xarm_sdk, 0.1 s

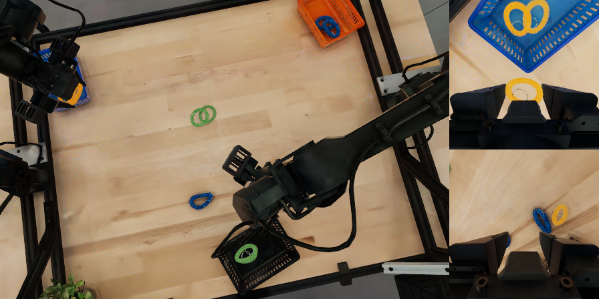R -117 -50 81, 4 30 -95, -69 -68 -25, 44. L 159 298 98, -11 -24 -96, 81 -59 5, 48. Camera -130 9 714, 15 -2 -99, -20 -98 -1
right.set_servo_cartesian([-117.0, -50.1, 81.2, -165.5, 10.4, -42.9])
right.set_gripper_position(467)
left.set_servo_cartesian([159.0, 298.4, 97.7, 177.0, 15.1, 53.2])
left.set_gripper_position(513)

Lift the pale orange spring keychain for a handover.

right.set_servo_cartesian([-135.8, -73.7, 73.6, -172.5, 10.3, -46.9])
right.set_gripper_position(466)
left.set_servo_cartesian([179.9, 321.6, 96.0, 178.2, 8.0, 50.7])
left.set_gripper_position(64)
